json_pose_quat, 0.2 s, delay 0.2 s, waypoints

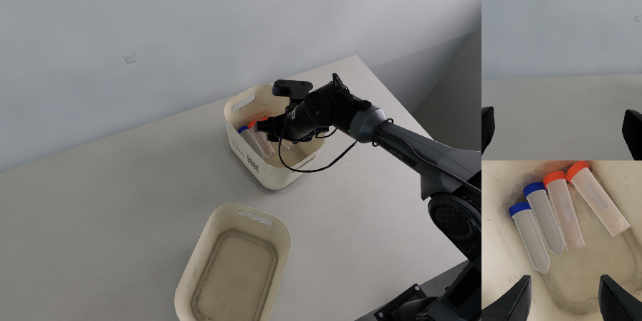R 465 -260 152, 40 3 -91, -37 -91 -20, 53. L 182 295 265, 99 -3 -10, -4 -99 -10, 99. Camera 146 29 754, 44 -25 -86, -49 -87 0
{"right": {"position": [0.465, -0.260, 0.152], "rotation": [0.060, -0.956, 0.207, -0.197], "gripper": 0.053}, "left": {"position": [0.182, 0.295, 0.265], "rotation": [0.023, -0.738, 0.051, -0.672], "gripper": 0.099}}

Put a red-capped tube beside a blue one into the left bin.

{"right": {"position": [0.482, -0.270, 0.072], "rotation": [0.048, -0.968, 0.238, -0.057], "gripper": 0.052}}
